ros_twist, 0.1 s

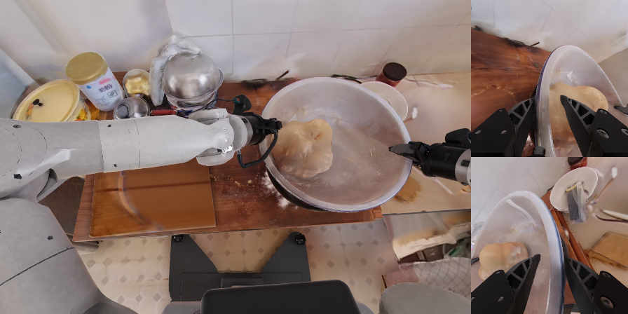R 357 -416 200, 60 29 -75, -29 -80 -53, 39. L 461 -88 206, 47 -61 -64, -25 -79 57, 39. Camera 103 30 784, 43 -3 -90, -7 -100 0

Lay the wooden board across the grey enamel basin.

right_twist: {linear: {x: -0.007, y: -0.053, z: 0.070}, angular: {x: -0.03, y: -0.01, z: -0.02}}
right_gripper: {position: 0.040}
left_twist: {linear: {x: 0.019, y: 0.025, z: 0.070}, angular: {x: -0.01, y: -0.04, z: -0.01}}
left_gripper: {position: 0.040}
